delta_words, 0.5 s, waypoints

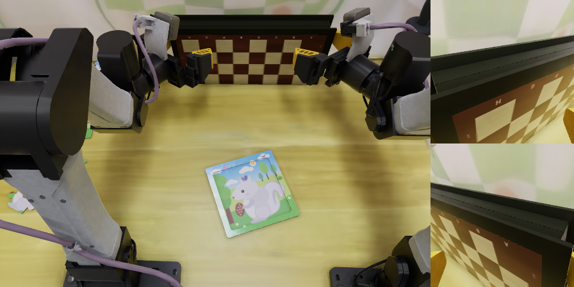R 195 434 485, -57 10 81, 82 8 57, 93. L -67 444 501, 61 12 78, 79 -11 -60, 94. Camera 582, -2 86 51, 100 2 0

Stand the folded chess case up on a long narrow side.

R left 16 down 18 near 10 tipaway 4 ccw 3 open 1 L right 12 down 10 near 16 tipaway 6 cw 5
